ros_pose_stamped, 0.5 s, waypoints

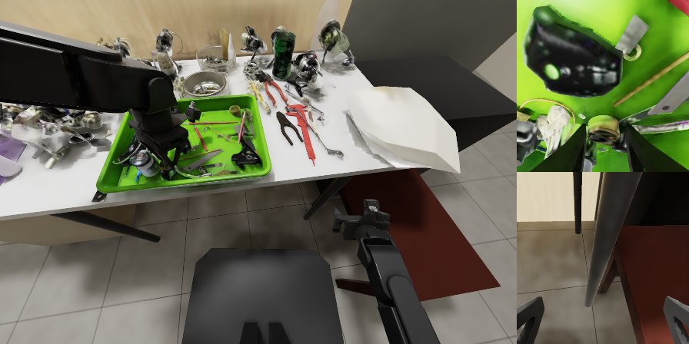R 385 -278 -161, 83 -11 -55, -3 -99 15, 99. L 447 244 29, -25 17 -95, -54 -84 -1, 34. Base. Camera 221 24 356, 51 0 -86, 1 -100 1
right_pose: {position: {x: 0.3849, y: -0.2784, z: -0.1606}, orientation: {x: 0.879, y: 0.020, z: 0.471, w: 0.075}}
right_gripper: {position: 0.0990}
left_pose: {position: {x: 0.4472, y: 0.2440, z: 0.0289}, orientation: {x: -0.949, y: 0.278, z: 0.145, w: 0.047}}
left_gripper: {position: 0.0335}
base: {forward: 0.0000, left: 0.0000, turn_left: 0.000}

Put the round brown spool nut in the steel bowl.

right_pose: {position: {x: 0.3849, y: -0.2784, z: -0.1606}, orientation: {x: 0.879, y: 0.021, z: 0.471, w: 0.075}}
left_pose: {position: {x: 0.4443, y: 0.2474, z: 0.0244}, orientation: {x: -0.950, y: 0.272, z: 0.145, w: 0.043}}
left_gripper: {position: 0.0342}
